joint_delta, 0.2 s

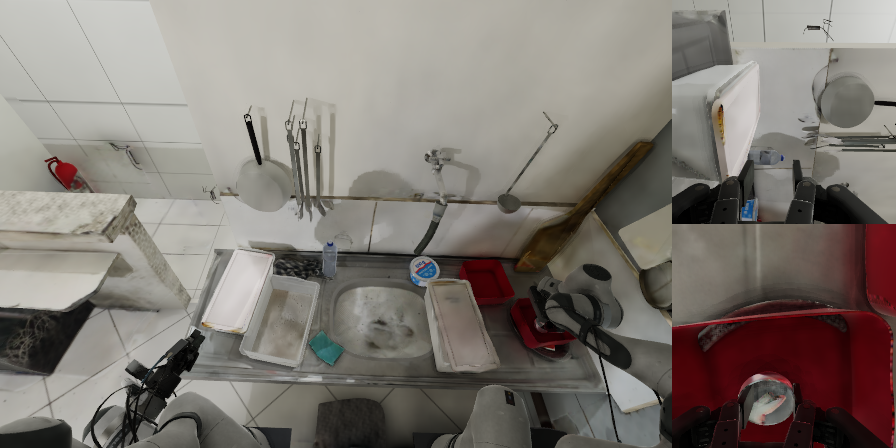R joints 75 -59 -113 -114 -70 121 -92, 427 -716 51, 0 -4 -100, 100 0 0, 41. L joints -31 -25 120 -163 -61 106 76, 284 475 197, 92 -40 1, -1 0 100, 40. Camera -75 52 1162, 65 1 -76, 2 -100 1

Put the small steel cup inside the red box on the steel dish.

R500500500500500500500522 L500500500500500500500501
